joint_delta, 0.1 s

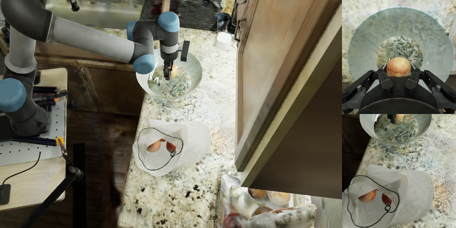R joints -185 -64 94 -120 -90 16, 634 84 95, 0 0 -100, -35 -94 0, 66. Camera 490 -757 1121, 9 52 -85, 98 -18 0

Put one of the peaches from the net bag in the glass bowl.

R500529521453501500499
